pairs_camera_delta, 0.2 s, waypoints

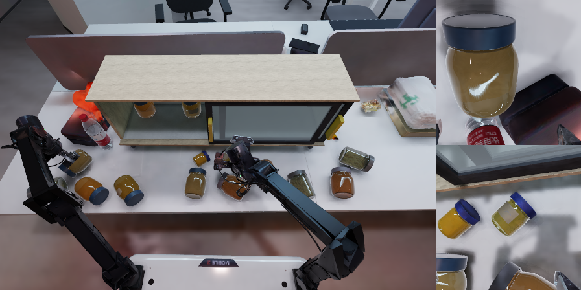R 55 62 809, -19 -9 98, 97 14 21, 88. L -629 32 868, -22 25 94, -81 -59 -3, 88. Camera 891, -1 -52 -85

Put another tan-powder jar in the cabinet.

R: position x=+8 y=+3 z=+6 rotation rx=+0.3 ry=+0.4 rz=-0.4 grip=+1 | L: position x=+8 y=+22 z=+13 rotation rx=-4.2 ry=+2.8 rz=-2.3 grip=+1
